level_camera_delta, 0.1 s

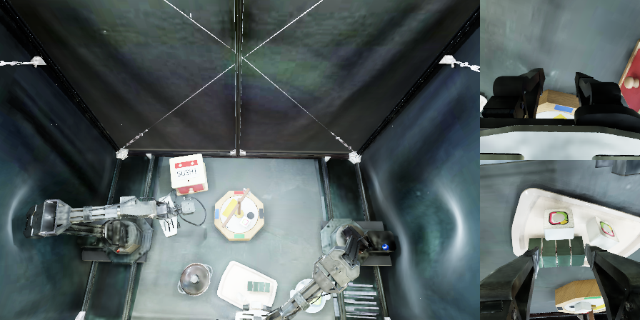R 72 1174 -43, 1 95 30, -100 -1 7, 50. L -250 1089 265, 18 98 6, -29 0 96, 35. Camera 1247, 1 90 44, 100 -1 0

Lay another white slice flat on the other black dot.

R506507499501499498501 L497508499499499503499
